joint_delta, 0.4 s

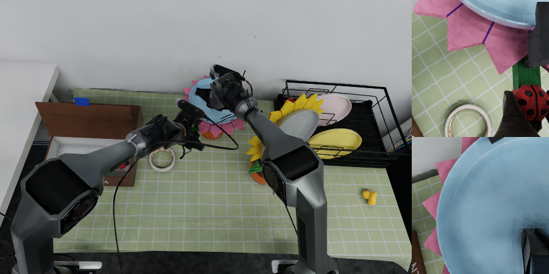R joints 27 129 -111 -13 54 51, 506 -92 188, 42 4 -91, -29 -94 -17, 0. L joints -39 117 -81 4 27 -10, 399 -12 164, 40 -28 -87, -57 -82 0, 29. Camera 5 -2 893, 47 -7 -88, -1 -100 8

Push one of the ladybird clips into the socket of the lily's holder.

R502518513508518496500 L502524459495506504487
